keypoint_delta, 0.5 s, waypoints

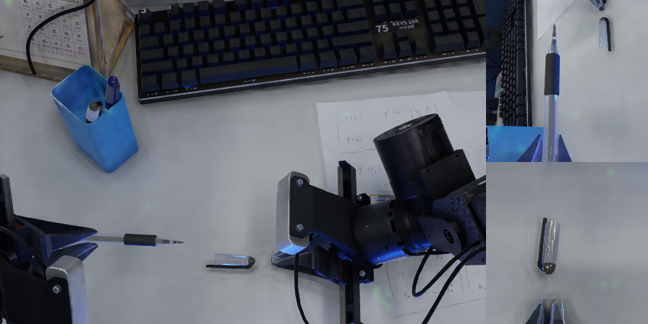R 7 705 310, -81 59 4, 5 0 100, 7. L -185 616 293, 68 47 56, -4 79 -62, 10. Camera 715, -5 85 52, 100 6 0

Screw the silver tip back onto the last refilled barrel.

R455414484513516509512516495 L500500500500492506500508494
